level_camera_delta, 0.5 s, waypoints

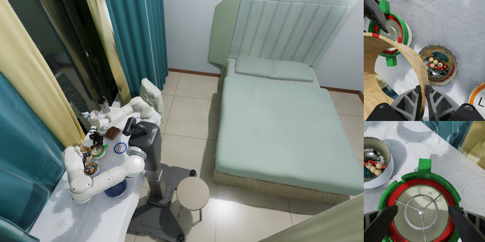R -729 1407 862, -45 83 -35, -61 0 79, 68. L -731 1303 666, -15 95 27, 45 31 -83, 3. Camera 1519, 0 78 63, 100 0 0

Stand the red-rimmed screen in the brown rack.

R494502491501499498501 L500500500500500500497
